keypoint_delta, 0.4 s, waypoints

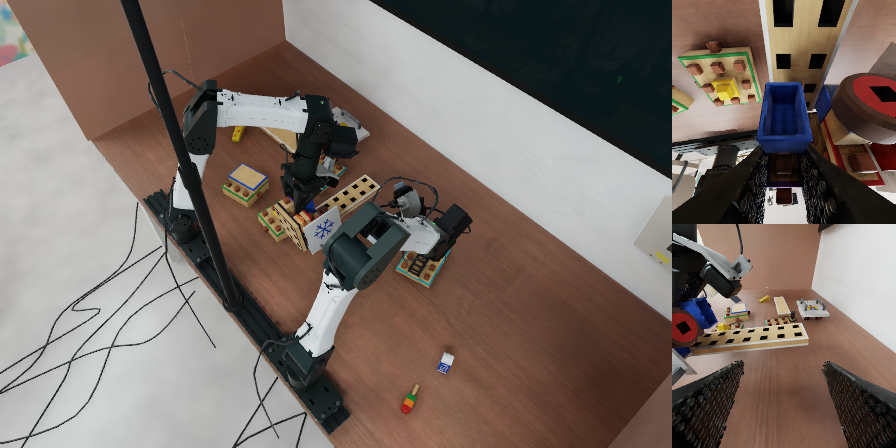R 127 927 721, -54 24 81, 83 -1 56, 83. L -96 907 716, -24 91 -33, 58 -14 -80, 31. Camera 1070, 0 81 59, 100 0 0

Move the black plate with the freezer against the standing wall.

R502496501496502498504499503 L491520459476499520507488465
